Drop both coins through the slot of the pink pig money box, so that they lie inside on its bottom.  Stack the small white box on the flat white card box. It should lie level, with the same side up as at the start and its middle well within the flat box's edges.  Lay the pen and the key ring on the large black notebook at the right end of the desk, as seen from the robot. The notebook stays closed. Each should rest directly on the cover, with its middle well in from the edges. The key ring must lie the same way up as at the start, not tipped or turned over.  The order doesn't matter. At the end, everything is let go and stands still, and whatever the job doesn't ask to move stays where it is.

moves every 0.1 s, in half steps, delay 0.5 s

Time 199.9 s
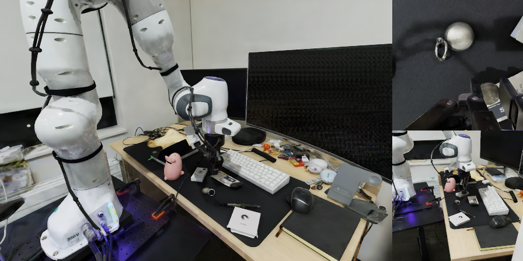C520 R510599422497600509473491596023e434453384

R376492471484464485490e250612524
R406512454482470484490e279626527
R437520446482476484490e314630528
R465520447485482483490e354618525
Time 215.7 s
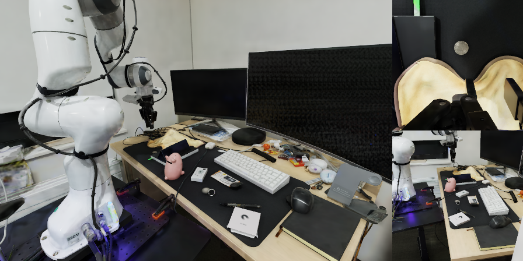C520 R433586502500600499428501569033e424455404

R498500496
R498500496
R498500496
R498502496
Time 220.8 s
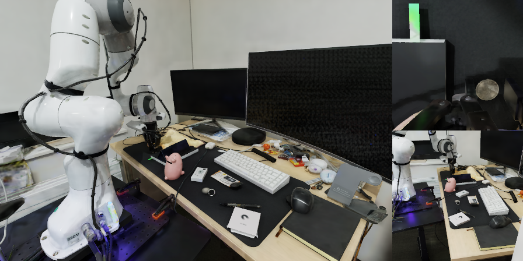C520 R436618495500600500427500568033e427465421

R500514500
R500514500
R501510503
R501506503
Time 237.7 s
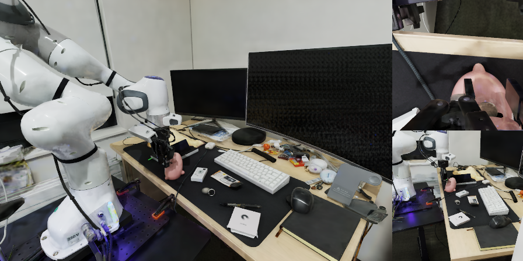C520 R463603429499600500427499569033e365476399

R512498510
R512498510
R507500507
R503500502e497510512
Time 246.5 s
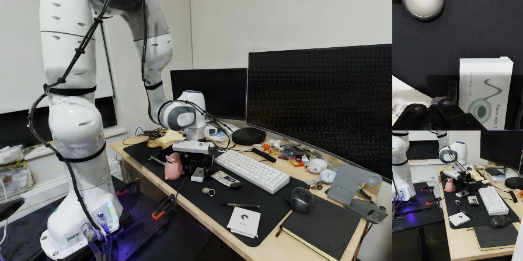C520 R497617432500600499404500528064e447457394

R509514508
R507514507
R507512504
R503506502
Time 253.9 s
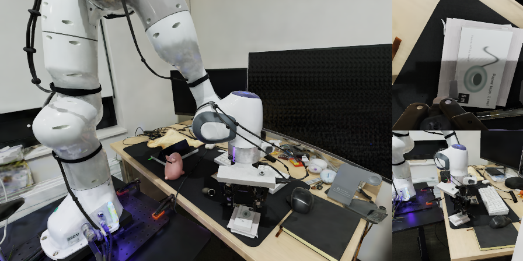C520 R531609374501600499403501524061e453457378

R421506580500442500500
R443512552498458499500
R461518532498470499500
R475514513498482499500
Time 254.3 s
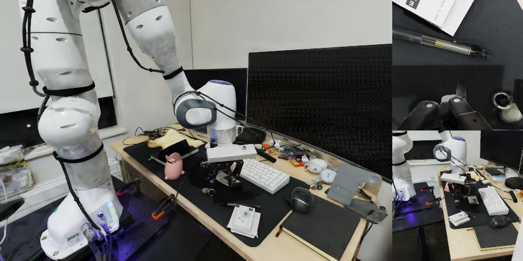C520 R517605395500600500401500484049e441453379

R486510503498490499500
R491508499
R491506499
R491506499
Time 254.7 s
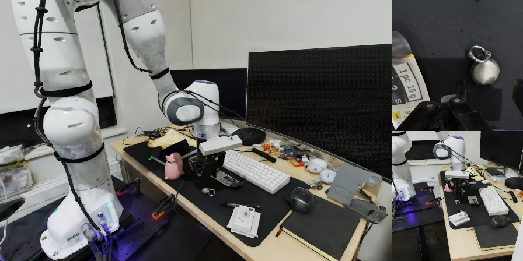C520 R506606408499600500409499458049e438452381

R491504499
R491504499
R496502500
hold
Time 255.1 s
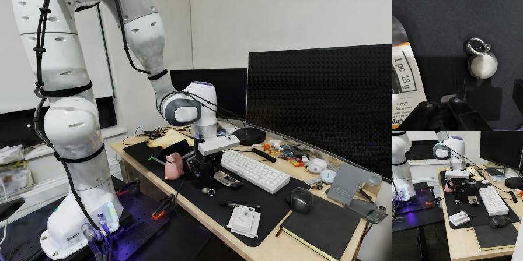C520 R505607409500600500411500454049e438452382

hold
hold
hold
hold
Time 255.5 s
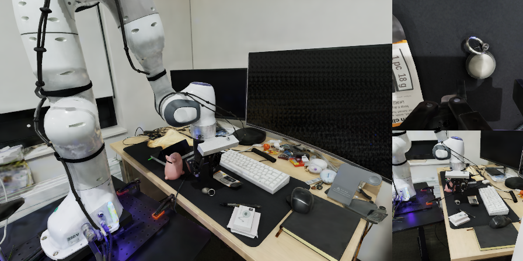C520 R504607409500600499412499452049e438452382

hold
hold
hold
R502512497500496500500
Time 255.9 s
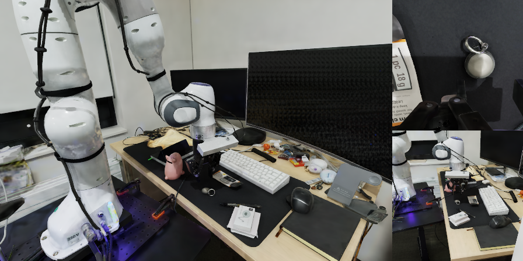C520 R504608409500600499412500452049e438452382

R504524493500494500500
R505542492500490500500
R505558489502488501500
R504560490501490503500
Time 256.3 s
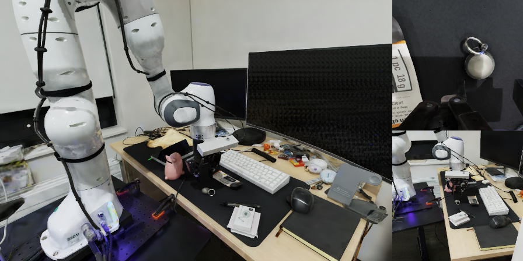C520 R504608409500600499412500453049e438452382

R503556492501494503500
R505544496
R509534501
R510524504
R508518505
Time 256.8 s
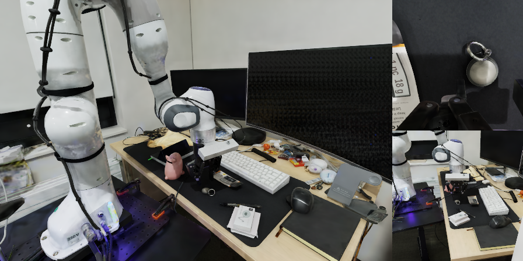C520 R504612408501600499413500450049e442454384

R507512507
R506508506
R506506506
R506504506
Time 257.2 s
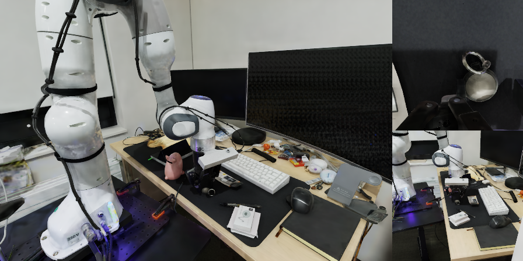C520 R504618407500600499414500449049e449456387

R505504503
R504504500
R501502498
hold
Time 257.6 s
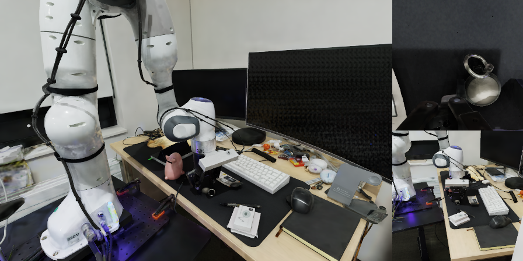C520 R504619407500600499414500449049e451457388

hold
hold
hold
R500498500500500500475
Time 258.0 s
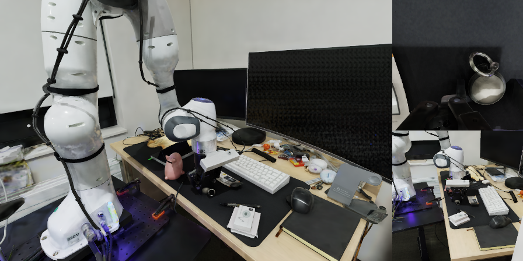C520 R505620408500600499414500448049e451458389

R500498500500500500475
R500498500500500500480
R500498500500500500490
R500484500500500500465
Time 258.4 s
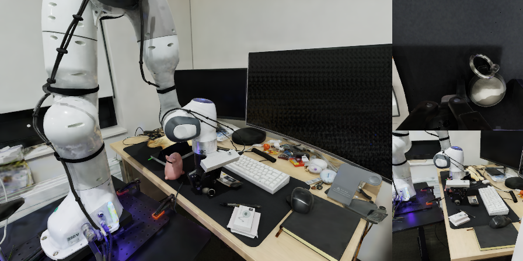C520 R505620408500600499414500448049e452458389

R500468500500500500465
R510430492500502500466
R518394483500504500490
R556376457499514502490
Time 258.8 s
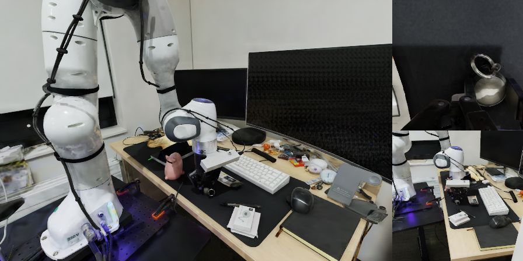C520 R505620408500600499415500448034e451458388

R589372435499522502490
R618400412499530502490
R637430397496532502490
R645466391495534504490
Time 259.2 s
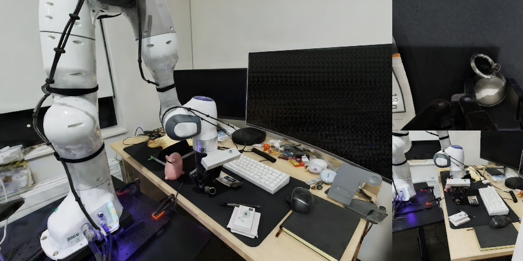C520 R506617408500600500415500448034e449457387

R651492393496532507490
R656510396496532507490
R662520399497532508490
R663530400497532508490
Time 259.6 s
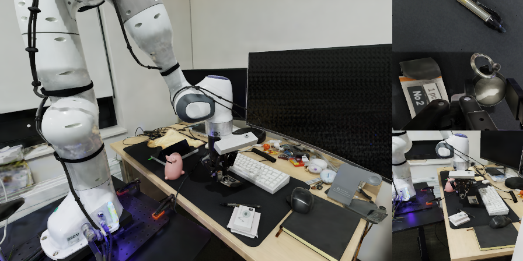C520 R520600400502600501410502457034e440453380

R665536401497532508490
R656552407497530508490
R645568414497528508490
R611582438497520508490
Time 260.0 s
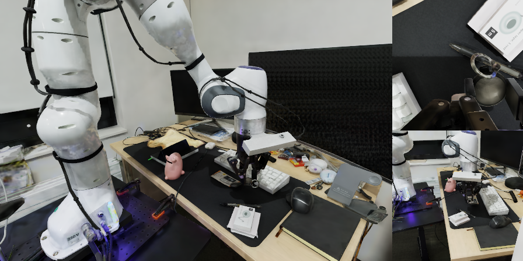C520 R542595384503600501404503474034e449456379

R582588457497516508490
R550578477498510506490
R531564492500506504490
R519544500
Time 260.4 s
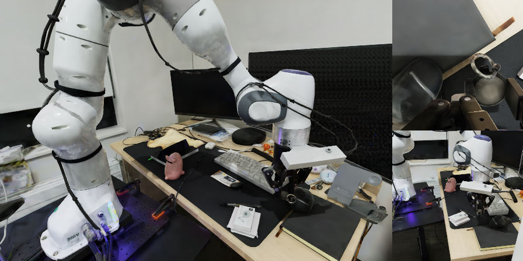C520 R567600368503600500400503491034e468466380

R513530501
R512518500
R510514499
R508510498
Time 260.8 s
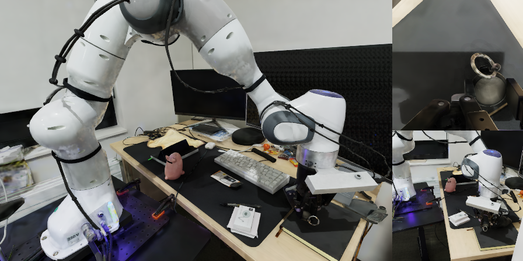C520 R575611363501600499400501497034e479476379

R508508498
R508506498
R508504498
R508504498
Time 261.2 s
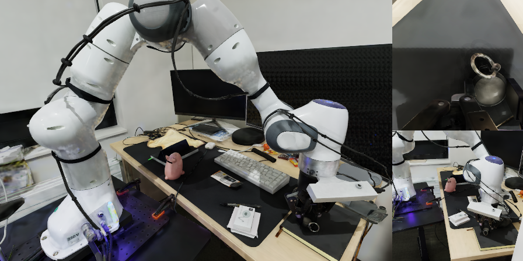C520 R576615363500600500400500498034e482480380

R508504498
R507504500
R506502499
hold
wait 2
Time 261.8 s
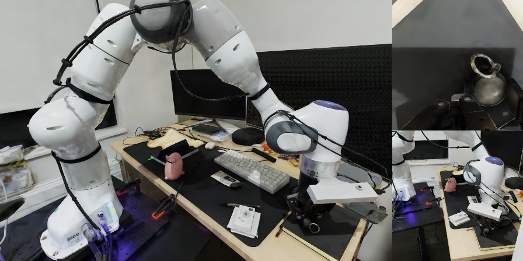C520 R577616363500600500400500498034e483480380

hold
hold
R497500501499500502515
R497500501499500502515
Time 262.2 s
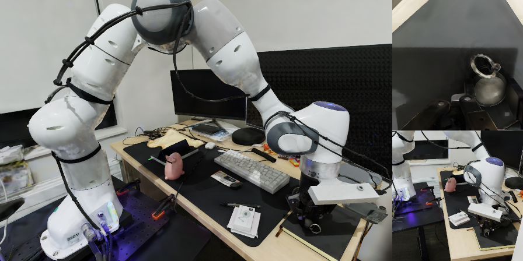C520 R578617362500600500400500498034e483481380

R497500501499500502515
R497500501499500502508
hold
hold
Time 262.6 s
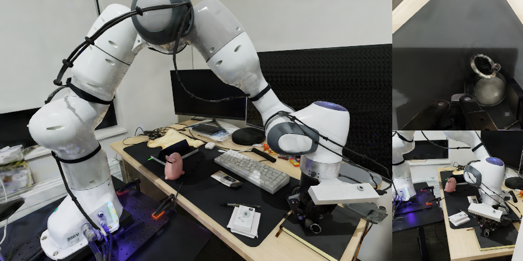C520 R578617362500600500400500498034e483481380

hold
hold
hold
hold
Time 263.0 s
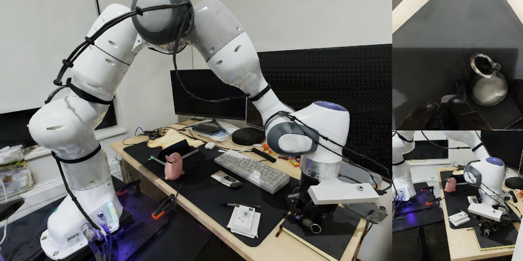C520 R578617363500600499400500499049e483481380

hold
R497486501502502501500
R496472502
R485448509502520501500
R470428517500538500500
R446424529500564500500
R422430540499584502500
R403448548502598501482
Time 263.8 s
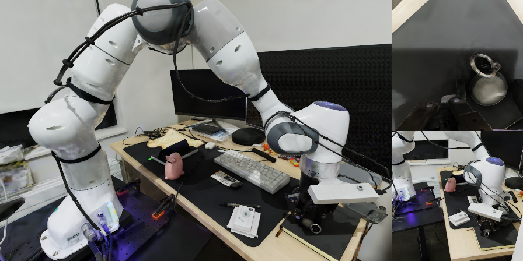C520 R578616363500600499400500499049e483481380

R396464552502606501482
R394476551503610499487
R397484550504612498500
R402488549503612495500
